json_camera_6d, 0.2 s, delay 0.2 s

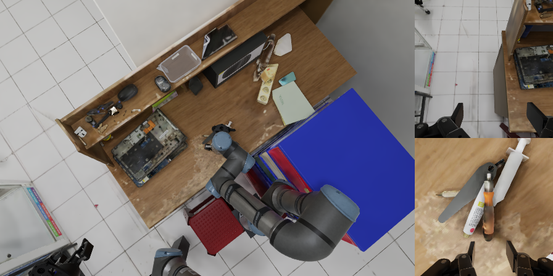R 56 61 1293, 0 16 99, 100 10 -1, 48. L -458 382 873, -26 -26 93, 81 -58 7, 87. Camera 1345, 0 -16 -99
{"right": {"position": [0.056, 0.061, 1.293], "rotation": [0.097, -0.982, 0.165, 0.995, 0.096, -0.012], "gripper": 0.048}, "left": {"position": [-0.458, 0.382, 0.873], "rotation": [-0.526, -0.770, -0.361, 0.809, -0.584, 0.067], "gripper": 0.087}}

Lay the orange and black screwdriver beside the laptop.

{"right": {"position": [0.056, 0.064, 1.314], "rotation": [0.096, -0.982, 0.164, 0.995, 0.095, -0.011], "gripper": 0.027}, "left": {"position": [-0.458, 0.382, 0.873], "rotation": [-0.526, -0.770, -0.361, 0.809, -0.584, 0.067], "gripper": 0.087}}
